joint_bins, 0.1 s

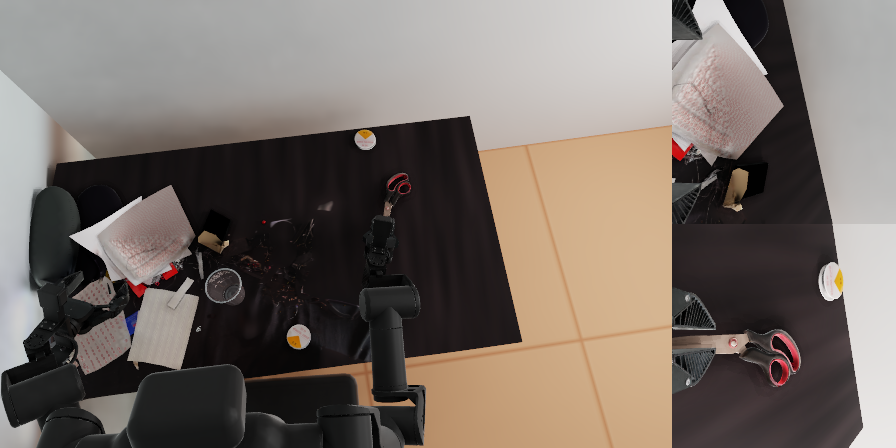R joints 0 -18 -4 -103 -31 47 -20, 539 -365 42, 76 -18 -62, -22 -97 2, 17. L joints 23 12 27 -154 -5 72 -47, 373 322 209, 78 -23 -58, -28 -96 0, 108. Camera 117 -212 1386, 30 -1 -95, -3 -100 0

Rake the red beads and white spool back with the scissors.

133 127 133 121 122 127 120 0 128 128 128 128 128 128 128 255
